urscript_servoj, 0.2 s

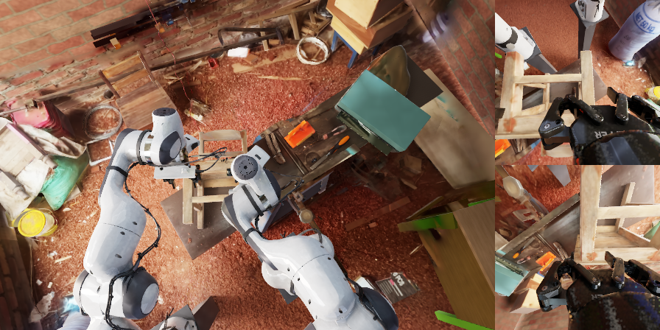R joints -7 -43 7 -160 -3 129 28, 365 -309 328, 20 -12 -97, 51 86 0, 75. L joints -16 33 -30 -74 9 77 -18, 449 -81 324, -41 24 -88, 50 87 0, 77. Camera 106 -148 1389, 25 -16 -95, -54 -84 0
servoj([-0.1294, -0.7509, 0.1173, -2.7953, -0.0602, 2.2541, 0.4957]) # right
rq_move(37) # right
servoj([-0.2779, 0.5783, -0.5202, -1.2990, 0.1510, 1.3372, -0.3116]) # left
rq_move(31) # left

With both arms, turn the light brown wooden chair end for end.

servoj([-0.1205, -0.7634, 0.1146, -2.8169, -0.0542, 2.2635, 0.4881]) # right
servoj([-0.2877, 0.6005, -0.5197, -1.2693, 0.1568, 1.3328, -0.3108]) # left
rq_move(30) # left
